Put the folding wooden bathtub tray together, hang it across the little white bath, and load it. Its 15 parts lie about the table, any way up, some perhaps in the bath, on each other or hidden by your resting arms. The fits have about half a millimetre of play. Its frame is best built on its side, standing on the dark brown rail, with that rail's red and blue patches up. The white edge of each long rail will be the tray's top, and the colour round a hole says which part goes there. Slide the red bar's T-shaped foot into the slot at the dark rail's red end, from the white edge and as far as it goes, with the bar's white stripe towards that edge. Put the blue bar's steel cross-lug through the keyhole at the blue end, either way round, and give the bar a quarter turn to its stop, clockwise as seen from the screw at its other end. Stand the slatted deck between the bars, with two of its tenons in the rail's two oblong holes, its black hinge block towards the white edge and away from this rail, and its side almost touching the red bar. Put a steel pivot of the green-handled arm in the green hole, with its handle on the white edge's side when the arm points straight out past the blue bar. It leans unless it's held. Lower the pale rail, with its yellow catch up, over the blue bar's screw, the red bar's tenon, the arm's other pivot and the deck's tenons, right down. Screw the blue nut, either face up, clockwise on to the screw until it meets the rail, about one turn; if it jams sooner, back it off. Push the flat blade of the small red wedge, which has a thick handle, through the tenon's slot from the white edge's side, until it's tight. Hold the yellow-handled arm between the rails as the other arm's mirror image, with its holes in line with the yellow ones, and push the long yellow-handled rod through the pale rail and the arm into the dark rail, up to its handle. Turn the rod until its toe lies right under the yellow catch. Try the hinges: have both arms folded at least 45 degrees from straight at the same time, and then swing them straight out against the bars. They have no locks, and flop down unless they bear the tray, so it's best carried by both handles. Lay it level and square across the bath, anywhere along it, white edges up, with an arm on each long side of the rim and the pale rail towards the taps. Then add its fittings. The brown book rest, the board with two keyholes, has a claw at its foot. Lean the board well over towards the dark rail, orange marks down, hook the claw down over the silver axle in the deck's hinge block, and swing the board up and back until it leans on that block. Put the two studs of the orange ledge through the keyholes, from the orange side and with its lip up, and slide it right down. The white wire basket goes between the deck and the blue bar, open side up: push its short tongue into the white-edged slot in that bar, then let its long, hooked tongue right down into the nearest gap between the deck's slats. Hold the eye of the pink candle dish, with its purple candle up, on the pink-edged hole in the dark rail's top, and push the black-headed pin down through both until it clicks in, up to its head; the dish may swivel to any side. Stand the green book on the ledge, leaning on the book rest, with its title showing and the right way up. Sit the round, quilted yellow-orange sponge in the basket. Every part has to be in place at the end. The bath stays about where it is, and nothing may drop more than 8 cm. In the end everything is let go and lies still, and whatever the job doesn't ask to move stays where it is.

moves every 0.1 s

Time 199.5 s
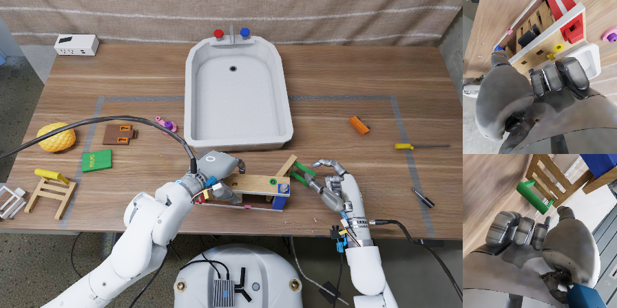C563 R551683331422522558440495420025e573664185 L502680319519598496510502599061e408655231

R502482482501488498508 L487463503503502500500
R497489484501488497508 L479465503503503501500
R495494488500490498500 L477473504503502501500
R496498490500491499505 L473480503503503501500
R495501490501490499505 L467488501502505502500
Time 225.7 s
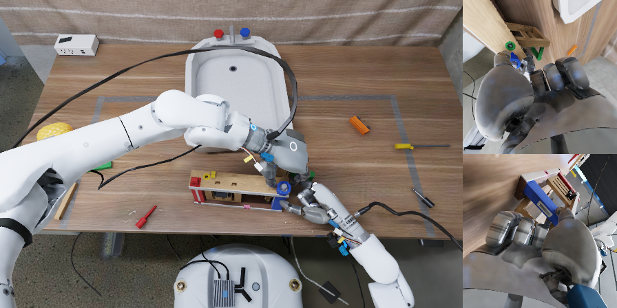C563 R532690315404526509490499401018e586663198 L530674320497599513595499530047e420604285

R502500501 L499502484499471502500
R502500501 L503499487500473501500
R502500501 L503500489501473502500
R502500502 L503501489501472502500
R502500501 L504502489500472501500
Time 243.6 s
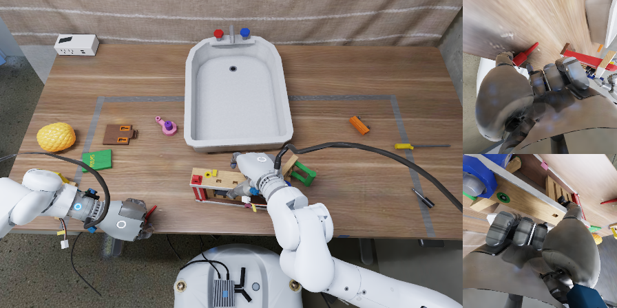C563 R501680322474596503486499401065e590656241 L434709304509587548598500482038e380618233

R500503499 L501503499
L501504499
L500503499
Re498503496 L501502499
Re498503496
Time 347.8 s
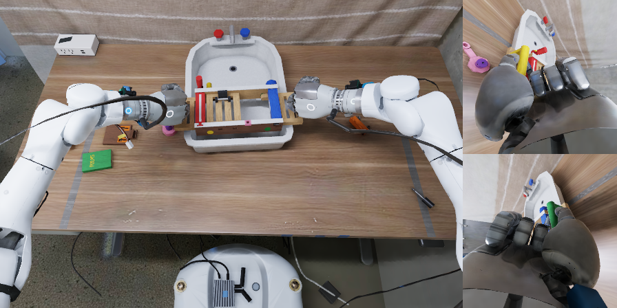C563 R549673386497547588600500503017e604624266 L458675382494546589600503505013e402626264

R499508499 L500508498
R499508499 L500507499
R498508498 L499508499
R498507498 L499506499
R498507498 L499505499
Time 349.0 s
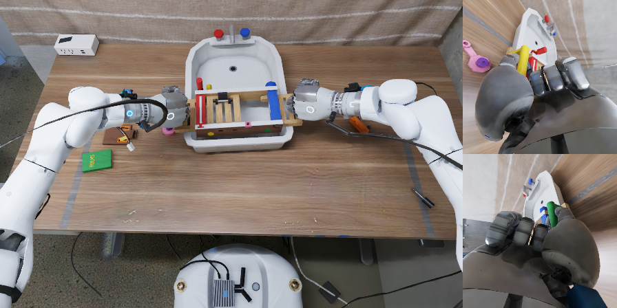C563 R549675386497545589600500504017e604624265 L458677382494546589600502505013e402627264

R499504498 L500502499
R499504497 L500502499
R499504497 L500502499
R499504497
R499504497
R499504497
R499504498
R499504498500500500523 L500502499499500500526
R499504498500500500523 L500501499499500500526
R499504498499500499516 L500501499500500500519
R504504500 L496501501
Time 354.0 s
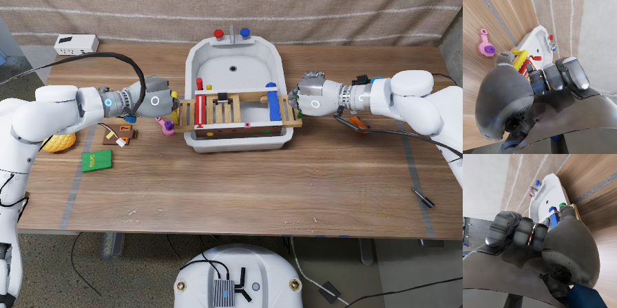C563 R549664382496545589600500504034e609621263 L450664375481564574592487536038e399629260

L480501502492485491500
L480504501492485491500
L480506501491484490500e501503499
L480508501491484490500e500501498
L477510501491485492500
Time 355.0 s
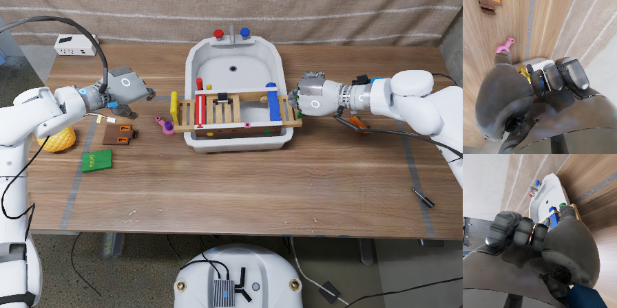C563 R549664382496545589600500504034e609621263 L434672376477590538555480581046e405636259

L481521500491485491500e502505498
L482523500491485491500e502504498
L481526499491485491500
L483529498490486491505
L483529499491486491505
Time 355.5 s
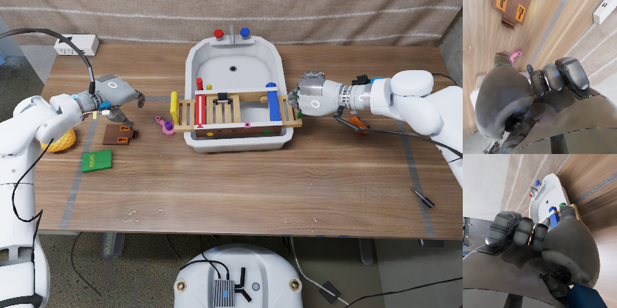C563 R549664382496545589600500504034e609621263 L426683377485597518529487595049e407638259

L484527500492486491500
L486524499493488492500
L488521498493491494500
L493512499496495497500
L495507501498496497500
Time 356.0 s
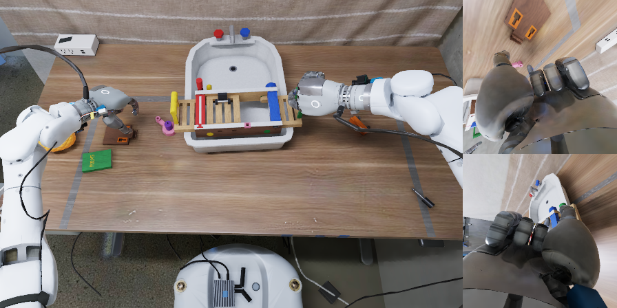C563 R549664382496545589600500504034e609621263 L421693377494600506513495599050e409639260

L495507501498496497500
L493510500497495497500
L495508500497496498500
L495506500497497498500
L496505500498497498500
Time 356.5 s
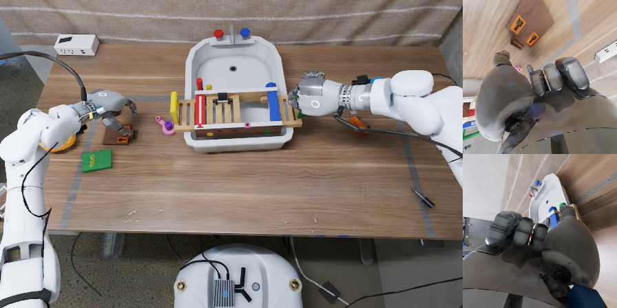C563 R549664382496545589600500504034e609621263 L419696378497600502507498600050e410639261

L495506500498496498500
L497506500498497498500
L497505498
L498501499
L499499500
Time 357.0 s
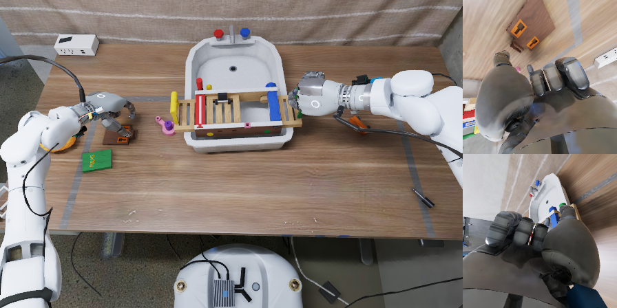C563 R549664382496545589600500504034e609621263 L418698378500600500503500600050e411639261

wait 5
L500509500
L500516499
L501519498498500500500
L502512498
L502508500
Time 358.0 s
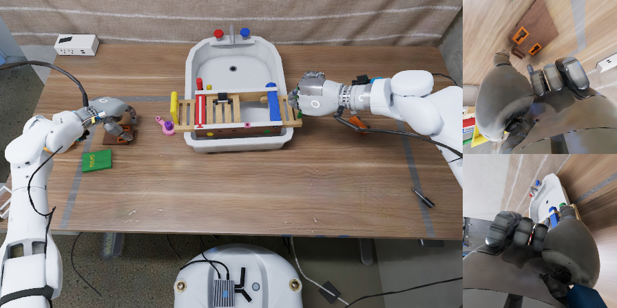C563 R549664382496545589600500504034e609621263 L418704377500600498502502600050e411638263

L502508501
L502510500
L502509499
L501507500
L501507500
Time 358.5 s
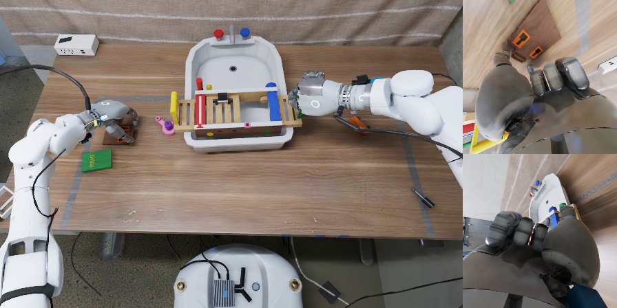C563 R549664382496545589600500504034e609621263 L418708378500600498502502600050e412638263

L502506500
L502505500
L502503500
hold
hold
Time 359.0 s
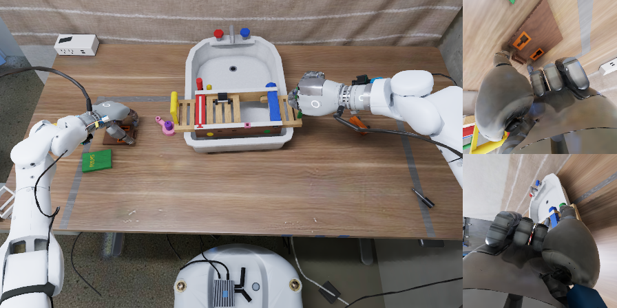C563 R549664382496545589600500504034e609621263 L418709377500600498502502600050e412637264

hold
L502501500
L502501500
L502501500500500500460
L501501500500500500460
L500501499500500500474
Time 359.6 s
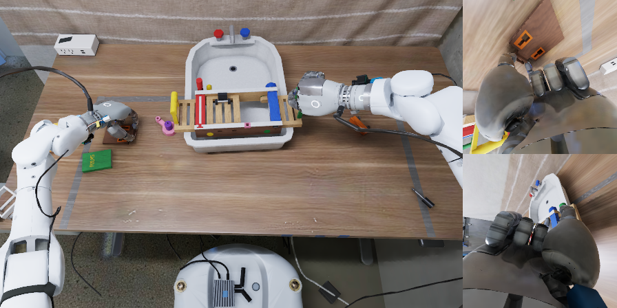C563 R549664382496545589600500504034e609621263 L419709378500600499503501600024e412638264

L500501499500500500479
L500502499500500500479
L500502499500500500479
hold
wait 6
R493496497494505502500 L503487496500501501490
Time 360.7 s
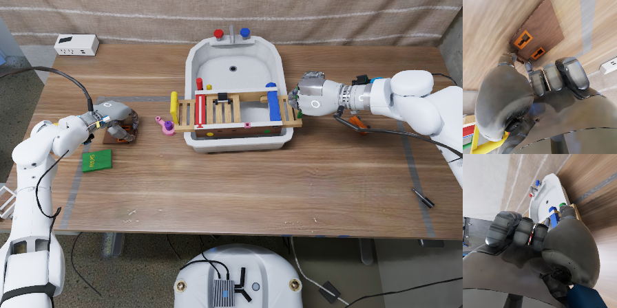C563 R549664382498547588600501502034e609621263 L419709377500600498503502600024e412638263

R486491493489509504500 L506472493501502502490
R483487495493506503500 L505472498503502501490
R484485497493507503500 L512477495506506504490
R483488494489510505500 L521481487507510508490
R484487496492507504500 L521485488506509506490
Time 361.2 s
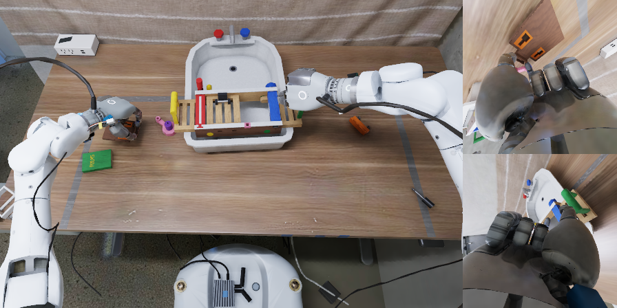C563 R542661378507562578599506486034e604622267 L425698373493600505513496599024e410645254

R486486497493507504500 L521486487506509506490
R484487495489510505500 L523483485508511508490
R485488496492507504500 L520486489507509507490
R486487497492508504500e491494510 L520486488506509507490
R484487495489511505500e491491510 L523483486507511508490
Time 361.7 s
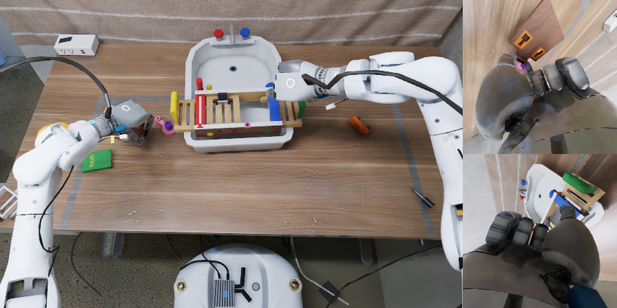C563 R535656375512575565595511469034e597622272 L435692366483597519529487595024e408649246

R490491499493508502500 L520486489506510506490
R488492497492507502500 L521487488506510506490
R484490493489510504500 L524484486508511508490
R486489497492507504500e495492506 L522485489507509506490
R487490497492508504500e498491506 L522487487506509507490
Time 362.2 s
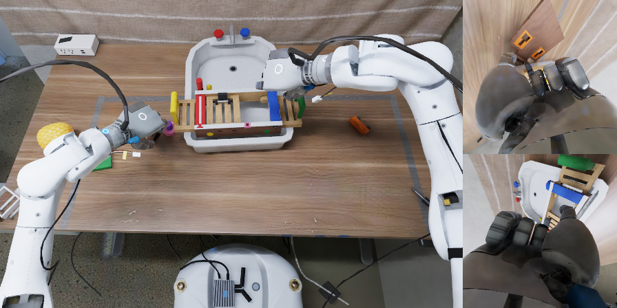C563 R528651372515586549588511454034e593621276 L445685359476591533546481587024e406651240

R488491495489511503500 L524484485507511509490
R489494496492507502500 L522486488506510506490
R485492495492507503500 L522486488506510506490
R484490493489510504500 L524484486507511508490
R485491495492507503500 L522485488506510506490
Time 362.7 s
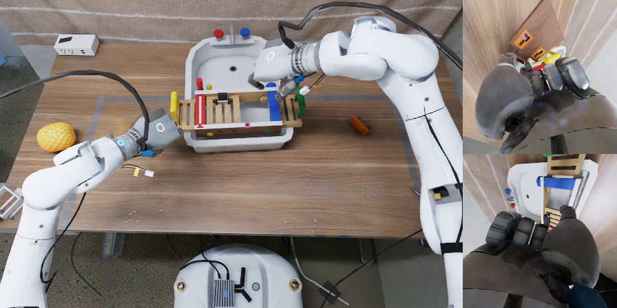C563 R524648370516593532579507439034e590619278 L454679353472584546562479576024e404651237

R484491495492507503496 L522486488506510506490e492495495
R482490493489510504500 L524484486508511508490
R484491494492507504500 L522486488506509506490
R484490494492507504500e498491505 L522487487506510507490
R484489493489510504500e498488506 L525483485508512509490
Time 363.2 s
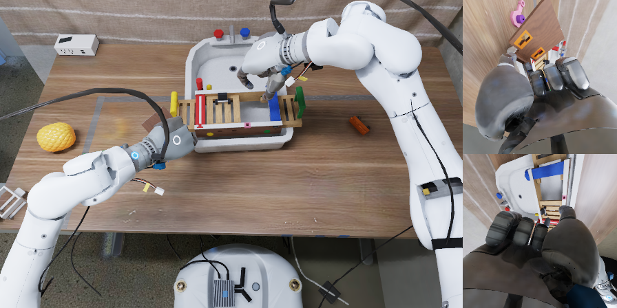C563 R516644366512599512568501427032e586619281 L465673346471574561577479561024e401649235

R489491496492507501500 L522485488506509506490
R487491495492507502500 L522486488506509506490
R482489492489510505500 L524483486507511508490
R485490494492507504500e501488504 L523484488506510506490
R485489494492507504500e503483505 L522483489507510506490
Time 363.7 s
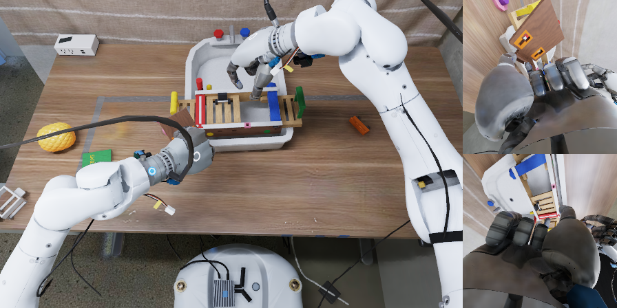C563 R509640363505600494557492418032e584615283 L475667339475564573588483545024e400647236

R488490495490510502500 L524482486508511508490
R489492495492507502500 L522484488506510506490
R484490493492507503500 L522484489507510507490
R483489492489510504500e498484505 L524482487508511509490
R484489493492507504500e503481505 L522484488506510506490
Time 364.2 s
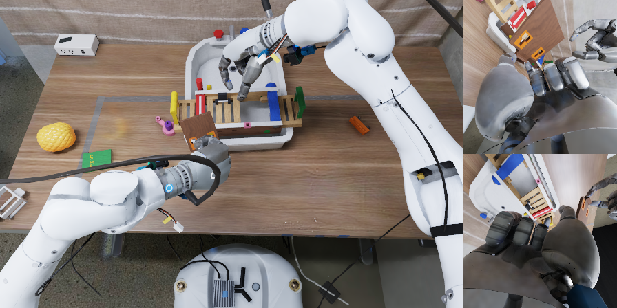C563 R502636360496597476545480413032e582611285 L485660332482552583596490527024e399645239

R489490497492508502500 L510491496503504502490
R486489494488511504500 L502496501
R479487491486512505500 L501497501
R478486490486512505500e494482506 L501497501e497496501
R478485490486513506500e496479505 L501496501e496496501
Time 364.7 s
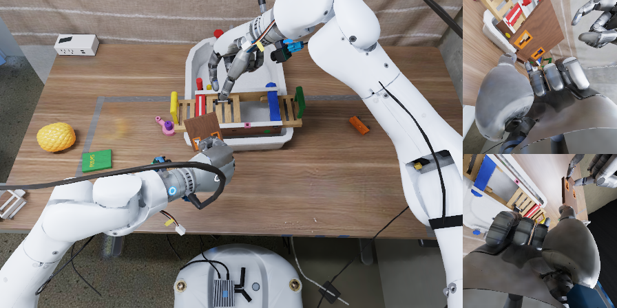C563 R494632356482589458532465412032e579606287 L487659331482551584596491526024e399644241

R484488494489513503500 L501497500
R489492496493507502500 L501497500
R489499492496503501500 L501497501
R491504492497503501500e505491500 L501497501
R491506491497502501500e508490500 L501497500
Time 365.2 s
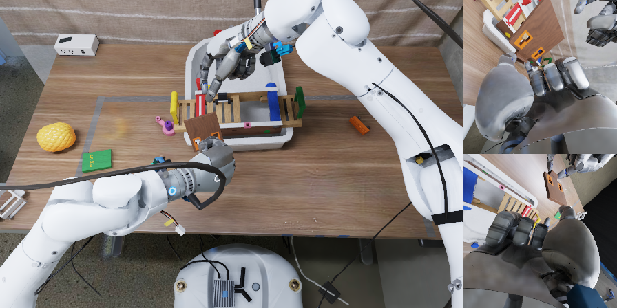C563 R487630352471581449522454414032e578602288 L487659331482551584596491526024e399644241

R498507496 L501497501
R497504497499502500500 L501497501
R495503496 L501497501
R495504495498502501500e504495500 L500497501
R495504495e504493500 L500497501
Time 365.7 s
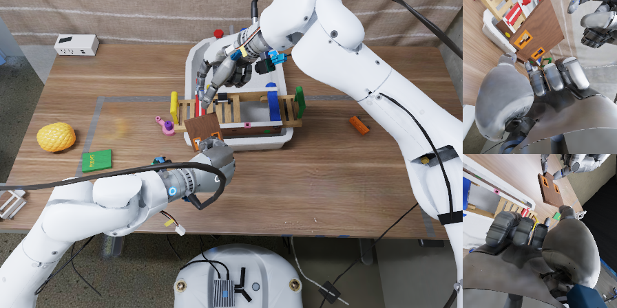C563 R485632350468579447520451415032e580600288 L487659331482551584596491526024e399644241

R500504499 L500497501
R500501500 L501497501
L501497501
L501498501
L500498500
L500498500
L501498500
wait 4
R498506496498501499500
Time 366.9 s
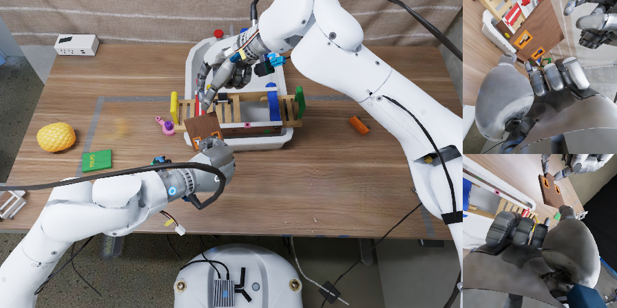C563 R485633350469579448519451415032e581600288 L487659331482550585596491525024e399644241

R497512492498502499500
R496512491
R497511491498500499500
R498510494e502498500
R497509494e502498500
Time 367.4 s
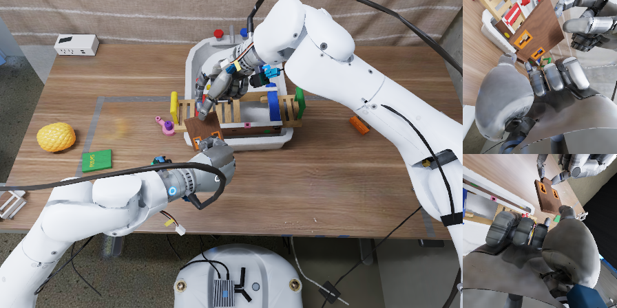C563 R483638346468578446517449416032e581601288 L487658331483550585596491525024e399644241

R500506497
R499505497
R498506496
R498508495
R499508496
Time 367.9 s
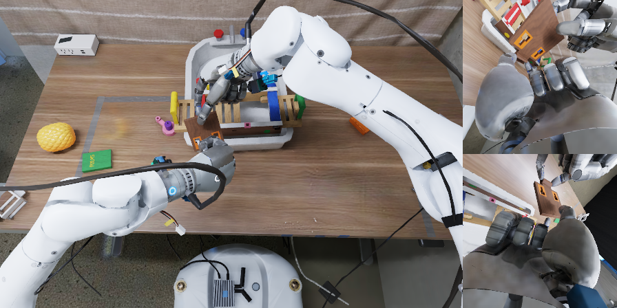C563 R483640345469579447517449415032e582601288 L487658331483550585596491525024e399644241

R499505497
R500503498
hold
hold
hold
hold
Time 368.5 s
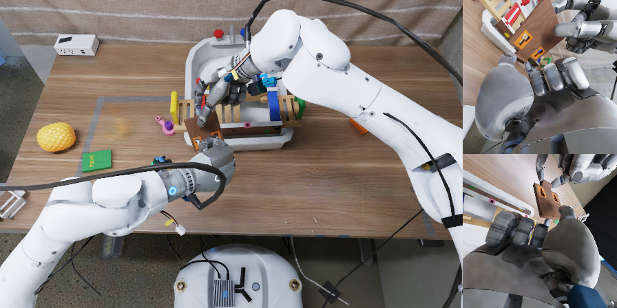C563 R483641344469578446517449416032e582602287 L487658331483550585596491525024e399644241

hold
R500501500
R500502500
R500501500500500500469
R500500500500500500469
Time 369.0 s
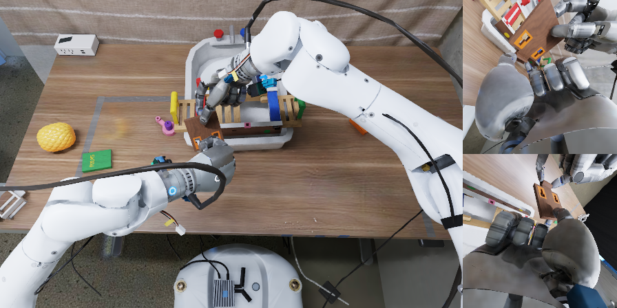C563 R483641344469578446517449416007e582602287 L487658331483550585596491525024e399644241

hold
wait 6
L500500500500500500525
L500500500500500500525
L500500500500500500519
hold
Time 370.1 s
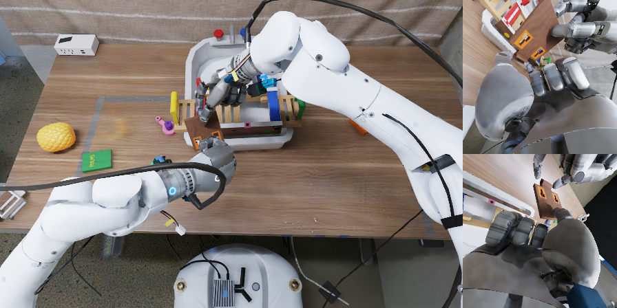C563 R483641344469578446517449416007e582602287 L487658331483550585596491525043e399644241

hold
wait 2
L502493489
L505487478
L502492480501503498500
L497501486500505496500
